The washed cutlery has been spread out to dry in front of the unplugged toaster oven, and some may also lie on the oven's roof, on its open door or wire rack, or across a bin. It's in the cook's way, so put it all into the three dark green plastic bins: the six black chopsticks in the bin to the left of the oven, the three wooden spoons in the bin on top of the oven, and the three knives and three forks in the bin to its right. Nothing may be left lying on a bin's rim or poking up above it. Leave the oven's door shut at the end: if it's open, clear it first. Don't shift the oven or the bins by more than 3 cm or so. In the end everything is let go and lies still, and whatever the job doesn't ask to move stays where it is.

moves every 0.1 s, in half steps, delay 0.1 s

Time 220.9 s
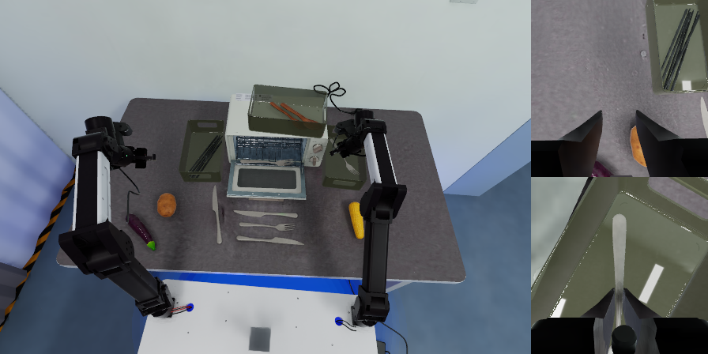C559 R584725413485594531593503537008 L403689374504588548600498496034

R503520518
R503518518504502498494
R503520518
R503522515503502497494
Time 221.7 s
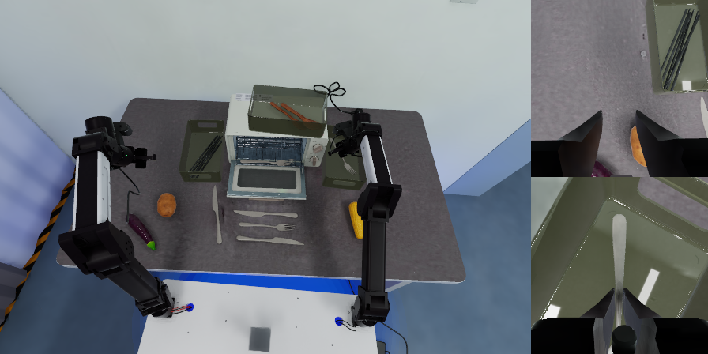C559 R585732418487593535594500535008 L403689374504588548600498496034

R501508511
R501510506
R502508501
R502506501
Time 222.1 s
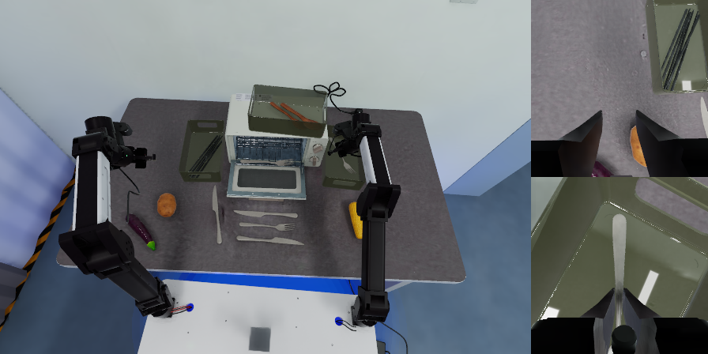C559 R585732419487592537594500534008 L403689374504588548600498496034

R502506501
R502508501
R502508501
R500508500
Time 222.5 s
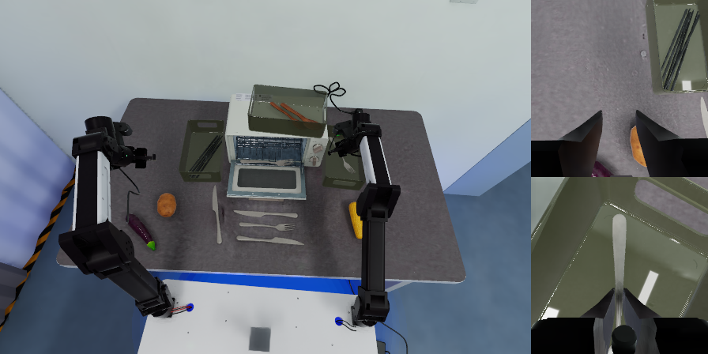C559 R585731419487592537594500534008 L403689374504588548600498496034

R500508500
R502508501
R502504501
R502504501
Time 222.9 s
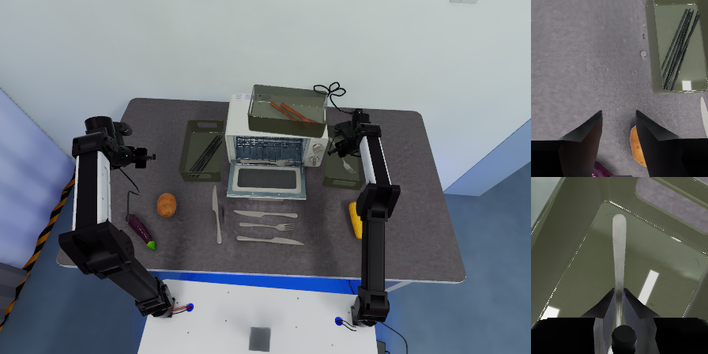C559 R585732419487592536594500534008 L403689374504588548600498496034

R502504501
R502500504
R502500504
R502500504
R502500504
hold
R502500504
R502500504
hold
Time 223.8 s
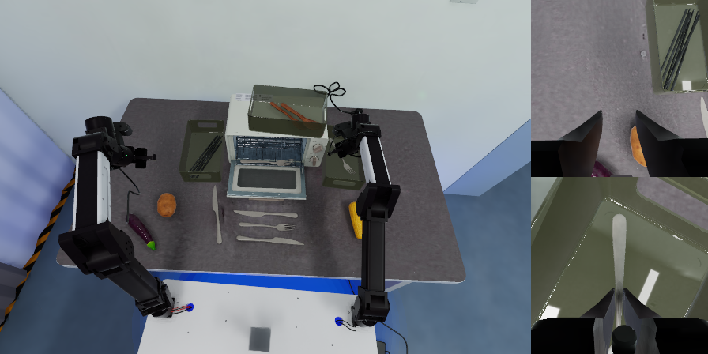C559 R585732419487592536594500534008 L403689374504588548600498496034

hold
hold
R500502503501500498523
R500502503501500498523
R502502501501500498517
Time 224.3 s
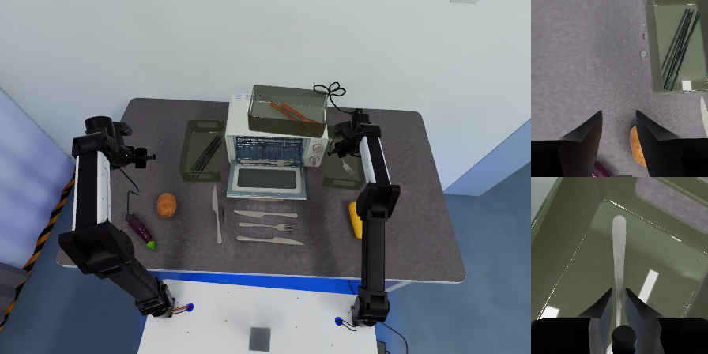C559 R585733419487592536594499534019 L403689374504588548600498496034

hold
hold
hold
hold
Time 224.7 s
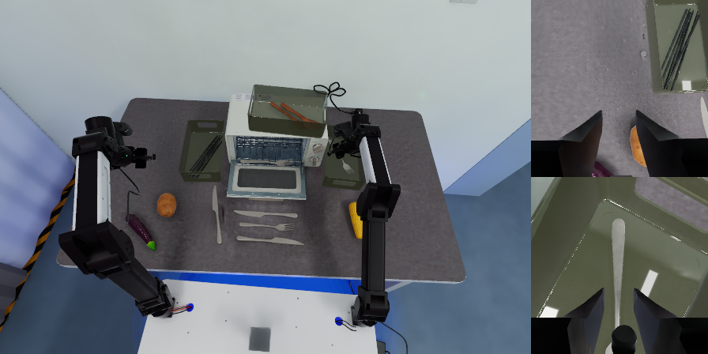C559 R585733419488592536594499534029 L403689374504588548600498496034

R498486493503496500500
R494472485504492498500
R489454473511486496500
R483446460515480497500
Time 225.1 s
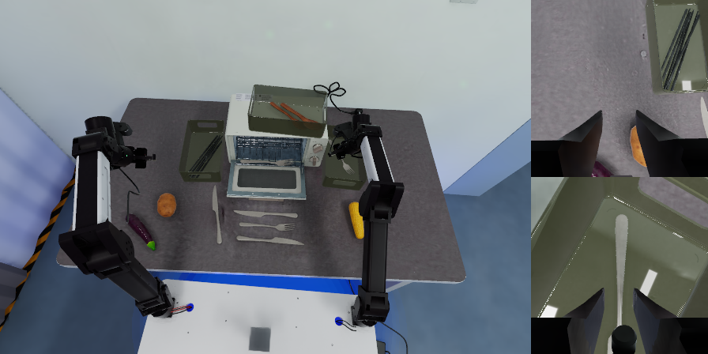C559 R585730416488592537593498536029 L403689374504588548600498496034

R477448455517478495500
R473450457518478494500
R467456455516478493500
R464458452516476493500
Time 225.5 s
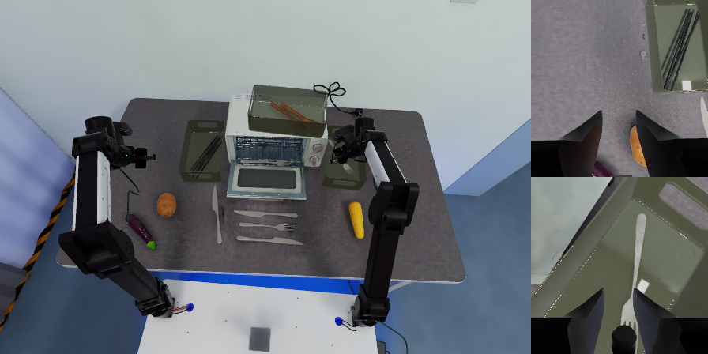C559 R580719406486589544587490548029 L403689374504588548600498496034

R461462453516476490500
R461464453516478490500
R455470453516478487500
R454472455516478487500
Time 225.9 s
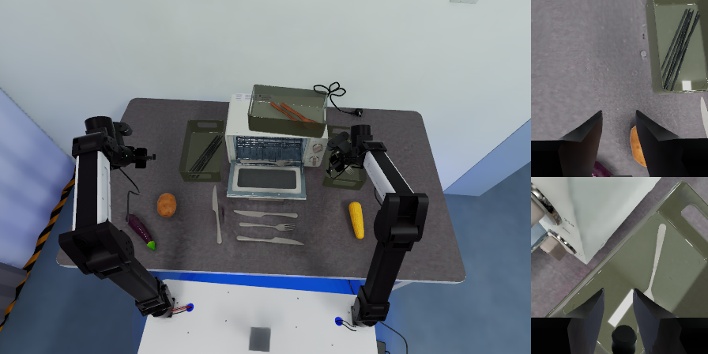C559 R572712396485586549579480558029 L403689374504588548600498496034

R449478458517478485500
R446482461515478484500
R440486469517478483500
R436488474517478483500
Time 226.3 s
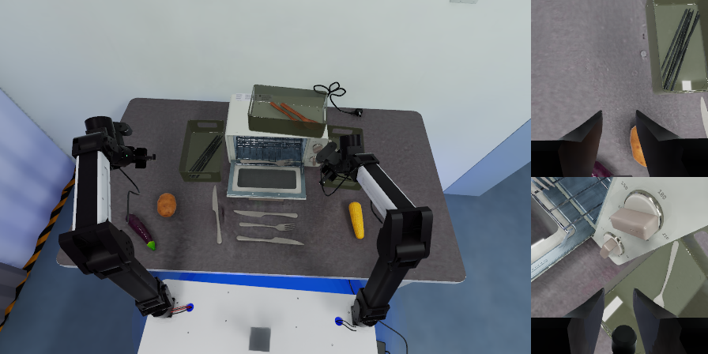C559 R561709387485582555567467567029 L403689374504588548600498496034

R433490481517478483500
R431490490517478483500
R430492497515478484500
R429494501514478483500
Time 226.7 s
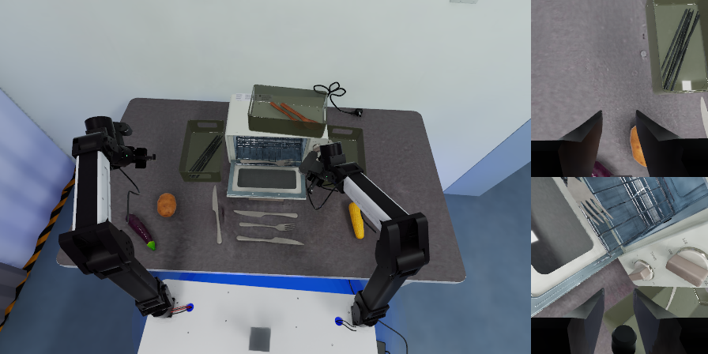C559 R549708384486579560554456571029 L403689374504588548600498496034

R429496504514478483500
R427496507514480483500
R429494511515480484500
R427492513515480484500
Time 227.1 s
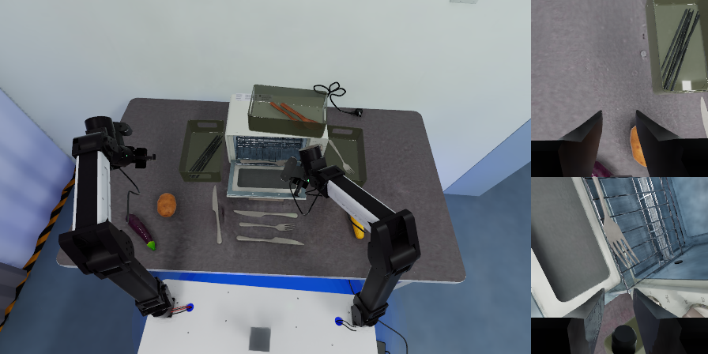C559 R535707384485575564539445574029 L403689374504588548600498496034

R427496513514478483500
R427494513514478483500
R433496512514480486500
R443496510513484487500
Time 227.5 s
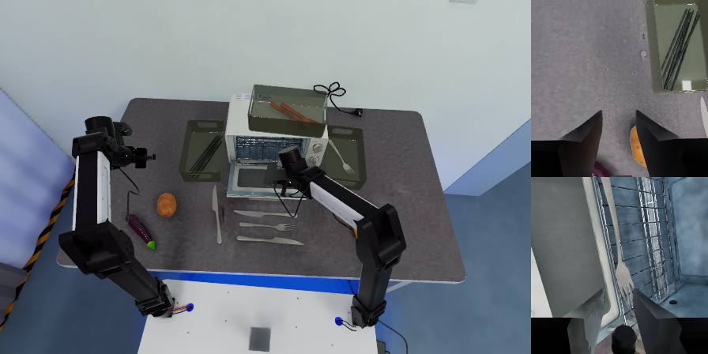C559 R519707386482571568520435573029 L403689374504588548600498496034

R454496509509486489500
R474496507505492494500
R479498506504494495500
R479500506505494494500
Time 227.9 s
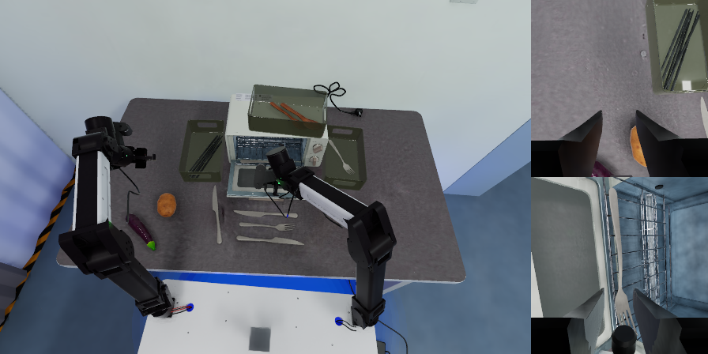C559 R513706387482569570513431571029 L403689374504588548600498496034

R475502505505492494500
R478500505504494495500
R482498506505494497500
R482498506505494497500
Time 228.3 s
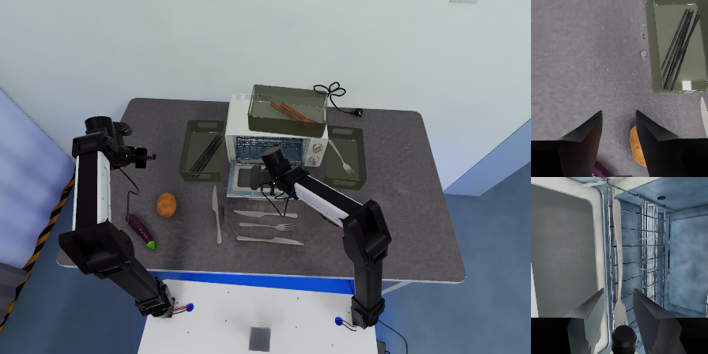C559 R509706388481568571508429570029 L403689374504588548600498496034

R482500506503494497500
R483500505503496497500
R489500501
R494502501
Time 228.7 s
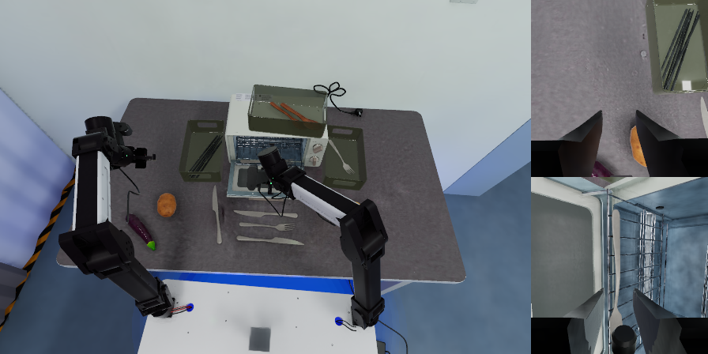C559 R506706388480567571505428569029 L403689374504588548600498496034

hold
hold
hold
hold
hold
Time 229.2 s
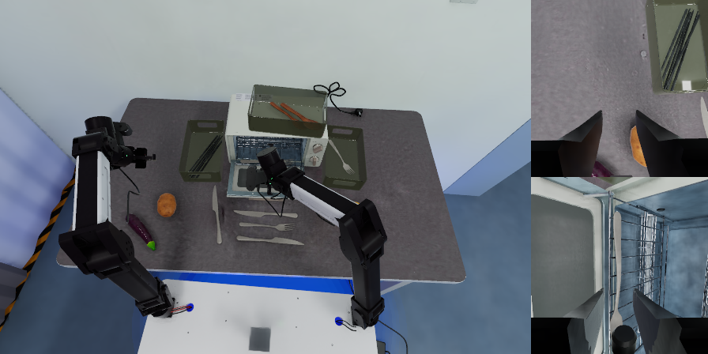C559 R506706388480567572504428569029 L403689374504588548600498496034

hold
R501510514500500500484
R503518525500500500484
R503520528500500500491
R502514520
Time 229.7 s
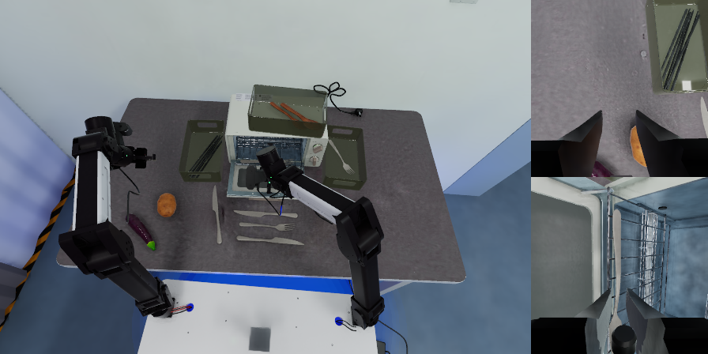C559 R506709391481567572504428569014 L403689374504588548600498496034

R500508516
R496510512
R496512512
R497512510
